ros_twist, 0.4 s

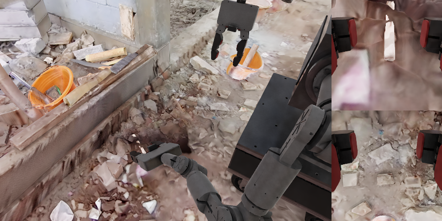R 438 -273 373, -1 24 -97, 100 7 0, 106. L 611 259 33, 65 -33 -69, -48 -88 -3, 106. Camera 135 823 1058, 37 -61 -70, -84 -54 2

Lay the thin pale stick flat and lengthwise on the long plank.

right_twist: {linear: {x: 0.000, y: 0.000, z: 0.000}, angular: {x: 0.00, y: 0.00, z: 0.00}}
right_gripper: {position: 0.106}
left_twist: {linear: {x: -0.001, y: 0.000, z: -0.002}, angular: {x: 0.00, y: 0.00, z: 0.00}}
left_gripper: {position: 0.106}
